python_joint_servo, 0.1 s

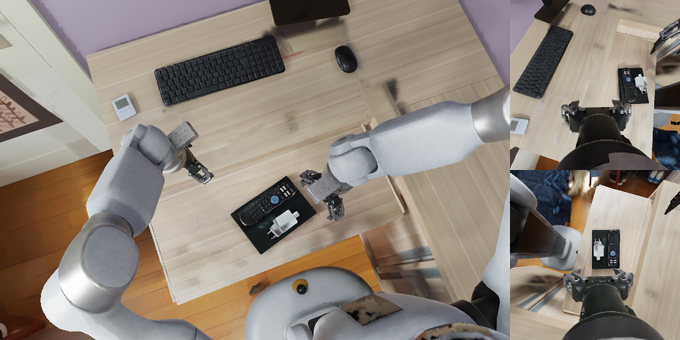R joints 55 71 -113 115 70 -26 -25, 334 -55 175, -5 17 -98, 96 27 0, 101. L joints 129 60 -51 -82 -83 13 38, 546 182 182, 9 -33 -94, -96 -27 0, 101. Camera 196 171 1302, 24 -10 -97, -36 -93 1
right.servo_j([0.961, 1.247, -1.965, 2.006, 1.221, -0.458, -0.435])
right.gripper.move(0.101)
left.servo_j([2.249, 1.045, -0.898, -1.433, -1.453, 0.223, 0.664])
left.gripper.move(0.101)

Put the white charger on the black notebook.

right.servo_j([0.960, 1.245, -1.968, 2.010, 1.220, -0.456, -0.435])
